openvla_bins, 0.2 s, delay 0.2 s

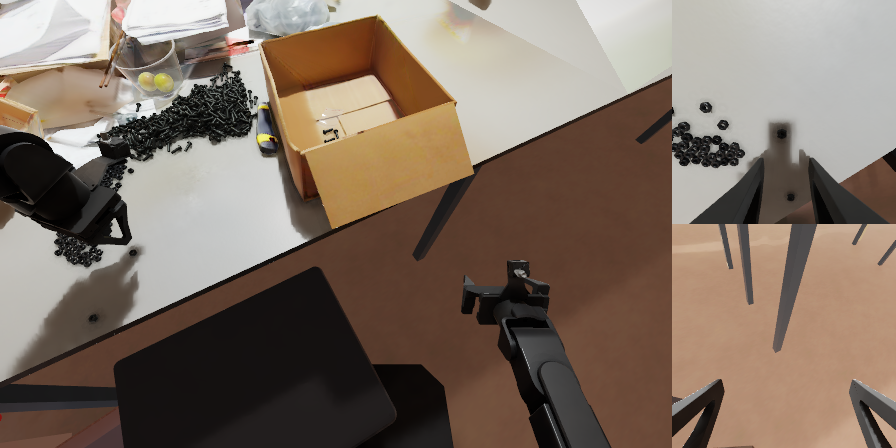R 320 116 611, 11 -44 89, 99 -4 -15, 99. L -332 15 445, 1 50 87, 95 28 -17, 34. Base. Camera 455, -1 -50 -87

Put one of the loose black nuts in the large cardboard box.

128 128 128 128 128 128 253 126 128 131 129 127 127 86 128 128 128
